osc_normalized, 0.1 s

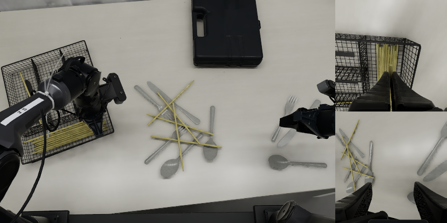R 234 -331 145, 24 49 -84, -5 -85 -52, 59. L 284 179 89, -3 10 -99, -93 -36 -1, 4. Camera -2 0 849, 37 -3 -93, -3 -100 2

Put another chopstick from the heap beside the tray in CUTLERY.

[0.000, 0.000, 0.000, 0.000, 0.000, 0.000, -0.19, -0.001, -0.002, -0.081, 0.000, -0.002, 0.005, 1.00]
